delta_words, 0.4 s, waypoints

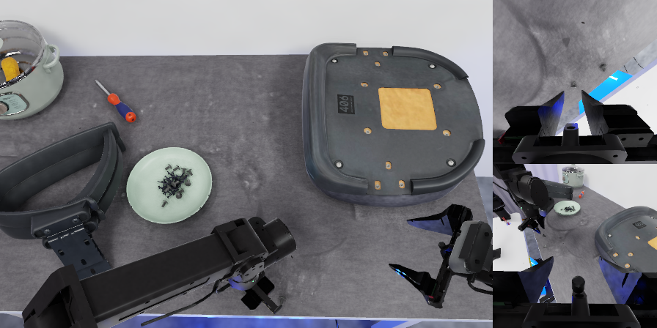R 261 667 213, -70 57 43, 52 -1 86, 87. L -23 798 174, 0 100 -1, 70 0 -72, 34. Camera 850, -2 87 49, 100 2 0

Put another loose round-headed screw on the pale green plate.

R right 0 tipaway 0 open 1 L left 1 down 35 tipaway 0 open 1
